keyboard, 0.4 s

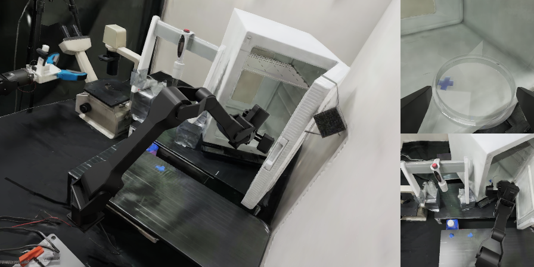R 344 493 841, 45 39 80, 87 2 -50, 82. Camera 616, 16 54 83, 96 -28 0

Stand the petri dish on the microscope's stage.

> a3 r4 s9 e1 x4
